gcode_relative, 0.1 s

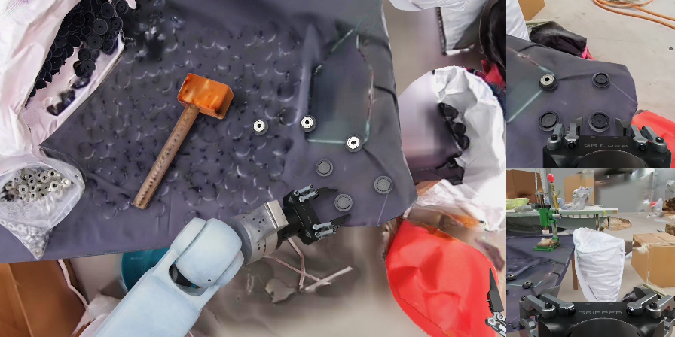R 424 -197 127, 96 16 -23, 16 -99 -3, 103. L 513 75 2, 30 -57 -77, -88 -47 0, 48. Camera 448 -3 859, 14 27 -95, 3 -96 -27

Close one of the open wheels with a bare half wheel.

T2 G91 G1 X0.5 Y0.3 Z0.3 A0.0 B0.0 C0.0 S45.5
